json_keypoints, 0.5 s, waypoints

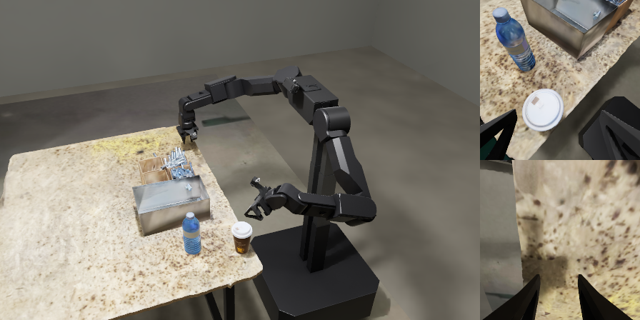R 583 -440 71, 2 -10 -99, 99 16 1, 41. L 496 331 211, 54 -54 -65, -70 -71 1, 90. Base. Camera 942 1509 1290, -26 -78 -56, -95 32 0
{"right": {"points": [580.7, -428.3, 190.3, 553.4, -445.1, 70.8, 613.1, -435.1, 71.1]}, "left": {"points": [432.1, 395.8, 289.0, 457.7, 292.4, 211.1, 534.9, 370.5, 210.3]}, "base": [0.0, 0.0, 0.000]}

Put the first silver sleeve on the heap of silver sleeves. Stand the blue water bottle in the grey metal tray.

{"right": {"points": [580.8, -428.2, 190.6, 554.0, -444.8, 71.0, 613.1, -434.9, 71.4]}, "left": {"points": [431.9, 395.7, 288.9, 457.6, 292.2, 211.1, 535.0, 370.7, 210.3]}, "base": [24.6, 0.0, 0.000]}
